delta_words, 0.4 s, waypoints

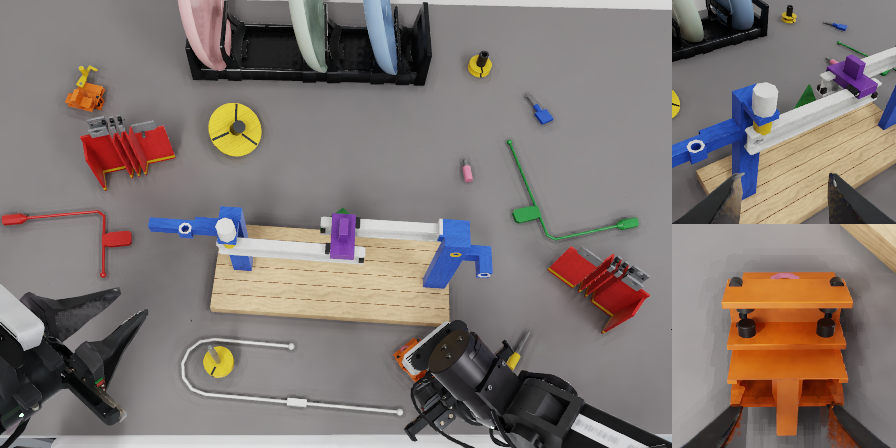R 170 830 154, -24 92 32, 79 -1 61, 30. L -180 580 173, 60 38 70, 78 -11 -61, 34. Camera 853, 4 91 42, 100 -4 0

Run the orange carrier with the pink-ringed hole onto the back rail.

R down 3 near 2 tipaway 0 close 1 L right 0 open 1
